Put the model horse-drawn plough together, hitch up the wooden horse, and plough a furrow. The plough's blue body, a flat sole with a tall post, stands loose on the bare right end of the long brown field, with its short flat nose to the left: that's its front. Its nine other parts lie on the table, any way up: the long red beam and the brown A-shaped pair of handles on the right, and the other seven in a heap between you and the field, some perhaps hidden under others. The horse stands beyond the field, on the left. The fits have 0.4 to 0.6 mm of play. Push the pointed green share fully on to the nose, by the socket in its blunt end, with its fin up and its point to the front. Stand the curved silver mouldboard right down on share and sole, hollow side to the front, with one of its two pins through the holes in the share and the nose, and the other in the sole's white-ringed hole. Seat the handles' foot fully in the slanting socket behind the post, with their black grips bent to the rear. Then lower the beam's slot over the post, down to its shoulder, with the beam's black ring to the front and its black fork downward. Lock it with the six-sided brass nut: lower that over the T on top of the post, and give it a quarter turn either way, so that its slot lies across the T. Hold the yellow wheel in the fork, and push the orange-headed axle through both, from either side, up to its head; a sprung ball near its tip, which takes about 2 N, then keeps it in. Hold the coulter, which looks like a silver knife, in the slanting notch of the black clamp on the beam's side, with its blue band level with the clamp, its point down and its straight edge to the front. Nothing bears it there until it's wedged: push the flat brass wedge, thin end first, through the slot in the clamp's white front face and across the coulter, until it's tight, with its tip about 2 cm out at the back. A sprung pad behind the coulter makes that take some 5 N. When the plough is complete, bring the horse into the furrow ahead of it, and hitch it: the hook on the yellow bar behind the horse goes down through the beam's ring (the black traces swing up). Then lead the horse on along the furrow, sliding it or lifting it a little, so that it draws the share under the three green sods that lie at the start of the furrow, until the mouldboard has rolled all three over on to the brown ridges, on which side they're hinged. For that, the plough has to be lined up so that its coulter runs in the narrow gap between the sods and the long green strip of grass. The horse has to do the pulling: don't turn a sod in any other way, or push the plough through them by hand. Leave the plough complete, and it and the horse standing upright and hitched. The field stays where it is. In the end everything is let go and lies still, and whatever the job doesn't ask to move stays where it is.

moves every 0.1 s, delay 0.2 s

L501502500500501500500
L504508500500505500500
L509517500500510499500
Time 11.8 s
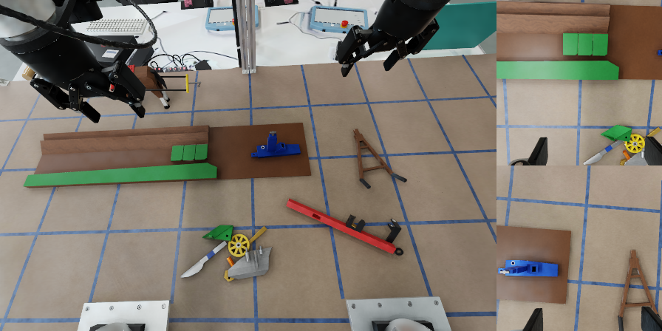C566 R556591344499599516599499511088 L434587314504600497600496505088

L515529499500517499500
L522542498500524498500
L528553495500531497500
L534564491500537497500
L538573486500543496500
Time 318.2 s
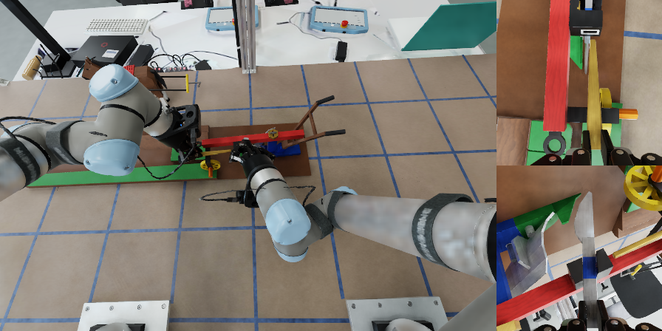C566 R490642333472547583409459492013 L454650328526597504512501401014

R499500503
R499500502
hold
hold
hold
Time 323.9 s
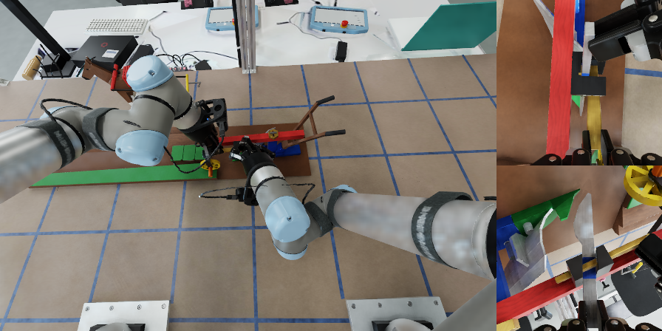C566 R490641334472547584409458493013 L470650331526596502512498401014

L504501500500502500490
L505501500500503500490
L504501500500503500490
L504501499
L503501499
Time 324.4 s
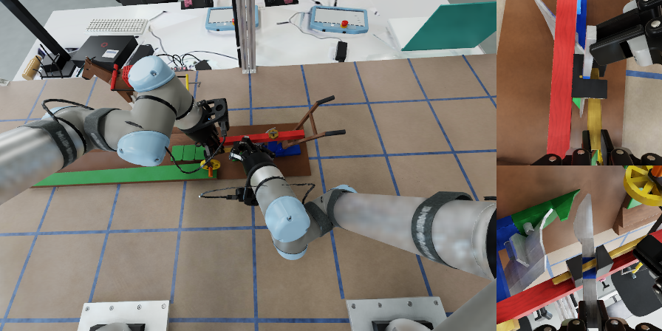C566 R490641334472547584409458493013 L471650331526597502512499401014

L502501499
L502501499
L502501500
L502501500
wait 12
L501500499500501500514
L501500499500501500507
L501500499500501500507
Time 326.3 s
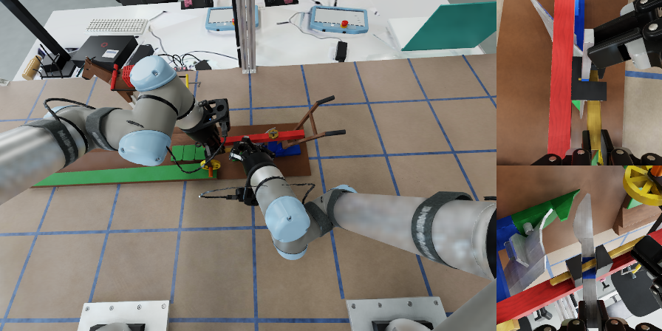C566 R490641334472547584409458493013 L472650331526597502511499401014

L501500499500500500507
L501500500
hold
hold
hold
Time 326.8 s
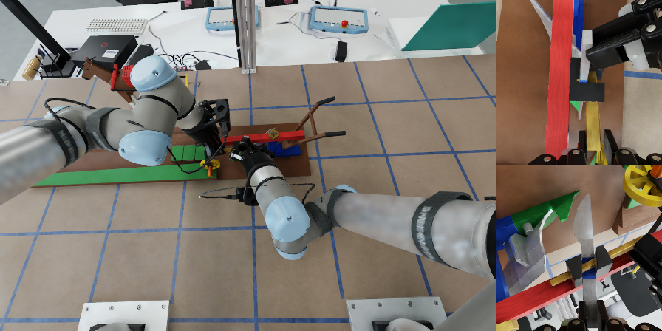C566 R490641334472547584409458493013 L472650330526597501510499401021

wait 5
L497489499
L494477498
L492461512
L490449527
L492444545
L493442559
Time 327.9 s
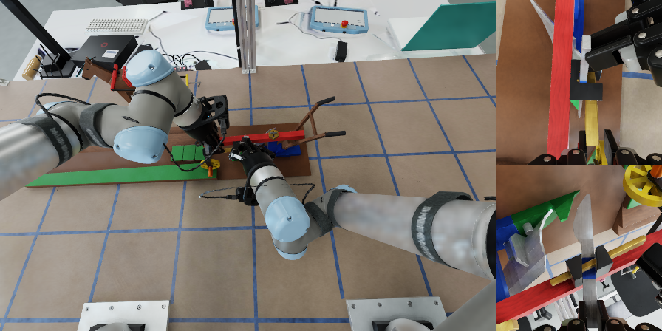C566 R490641334472547584409458493013 L471646331526597501510499401021

L495443567
L496445572
L497445575
L497459557
L498459558
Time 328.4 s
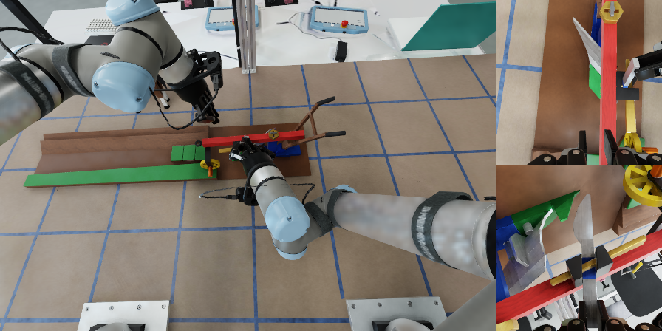C566 R490641334472547584409458493013 L470629348526597502510499401021

L498471541
L498480528
L498489516
L499495508
L499498504
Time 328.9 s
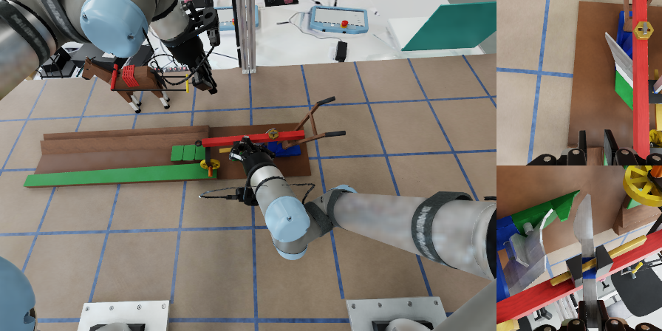C566 R490641334472547584409458493013 L469617363526597502510499401021

L499500502
hold
hold
R500500500500500500514
R500500500500500500514
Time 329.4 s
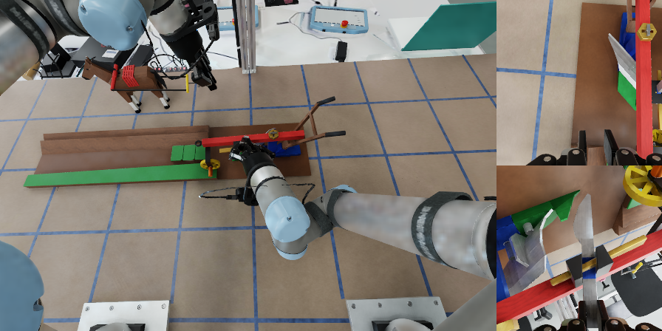C566 R490641334472547584409458493013 L469616365526597502510499401021

R500500500500500500514
R500500500500500500514
R500500500499500500511
hold
hold
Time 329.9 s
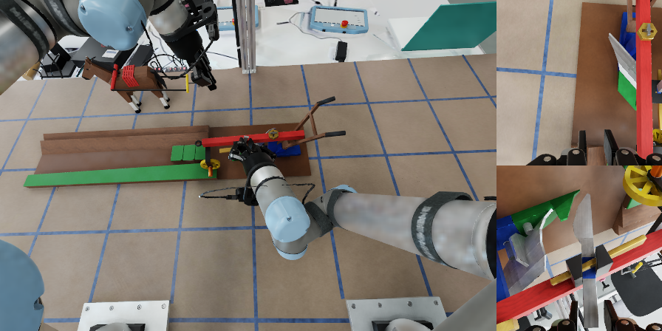C566 R490641334472547584409458493027 L469617365526597501510499401021

hold
hold
hold
hold
hold
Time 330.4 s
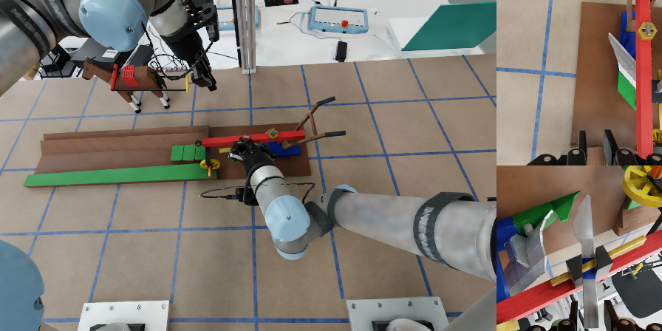C566 R490641334472548583409458493027 L469617365526597501510499401021

R504492489
R509484477
R509485477
R507488481
R504493488
R502497493
R501499497
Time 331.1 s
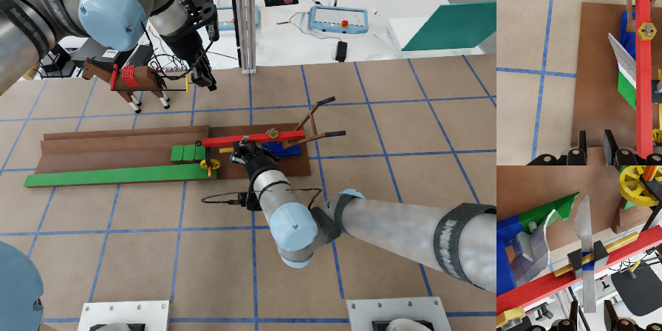C566 R492638329472548583409458493027 L469617365526597501510499401021

hold
R499502501
R499502502
R499502502
R499502502
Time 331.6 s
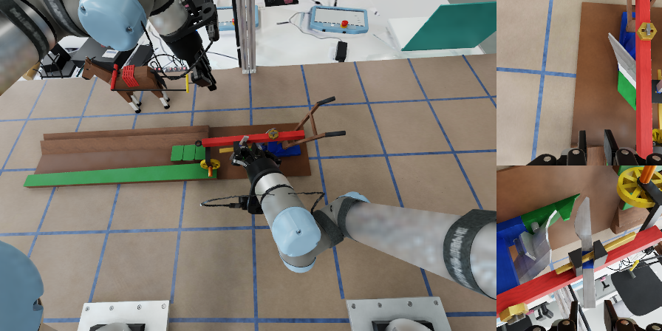C566 R492637327472548583409458493027 L469617365526597501511499401021

R499501502
hold
hold
hold
L490501508500500501500
L464505529500500504500
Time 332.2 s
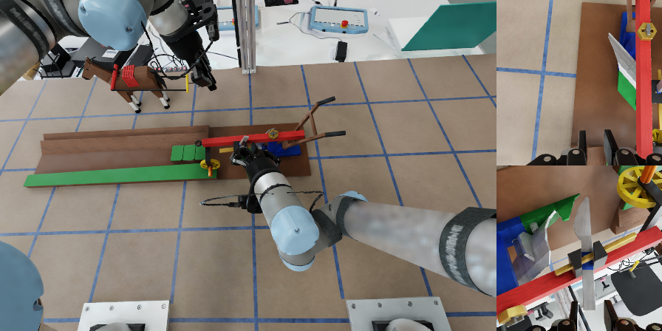C566 R492638328472548583409458493027 L469617365526597502510499401021

L423511557501499508500
L376519582501498512500
L390518571501498511500
L359523577500497513500
L392518555500498510500
L365523557499498512500
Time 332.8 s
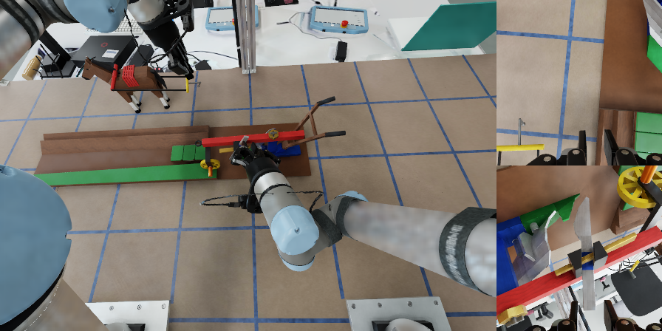C566 R492638328472548583409458493027 L447620381518598503512501401021

L396519541499498509500
L375523540498498511500
L372524534497498511500
L397519525497499508500
L414517518497499507500
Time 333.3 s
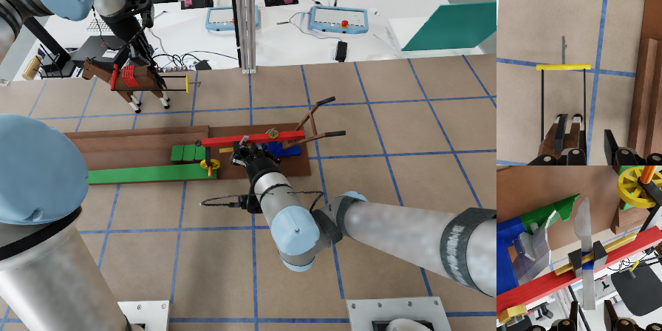C566 R492637328472548583409458493027 L411625397507600503513502401021

L444511510498499504500
L466508505
L481505503
L490503501
L494503500
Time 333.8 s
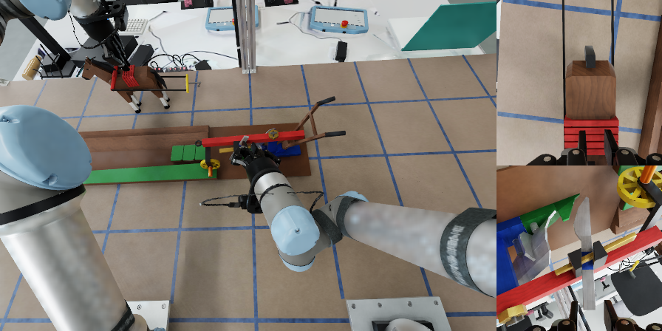C566 R492637328472548583409458493027 L388629402500600500514500401021

L496502500
L498502500
hold
hold
hold
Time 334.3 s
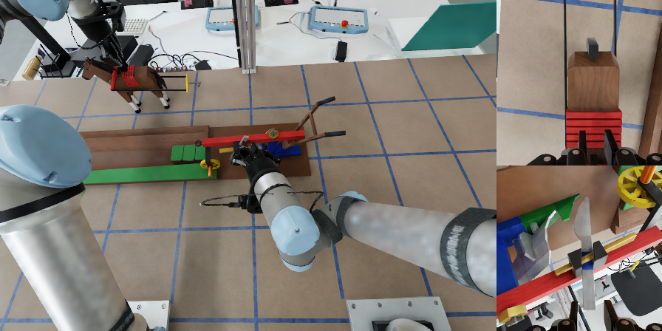C566 R492637328472548583409458493027 L386630403500600500515500401021

R484487499496497497500
R467473498491495494500
R451459497487492491500
R441449496484491489500
R436444495483490488500
R434441494482490487500
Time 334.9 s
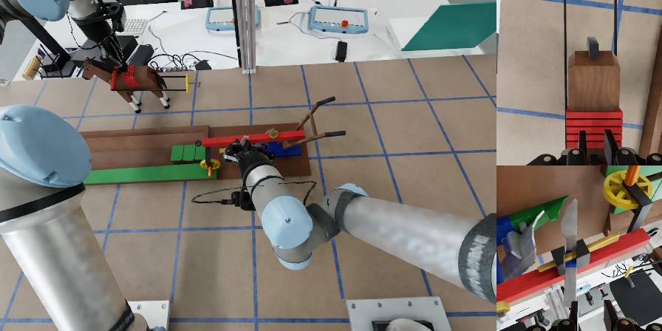C566 R486633328471554579408462493027 L386630403500600500515500401021

R433440493482489487500
R433440492482489487500
R449453493486492490500
R465467494491494494500
R481480495495497497500
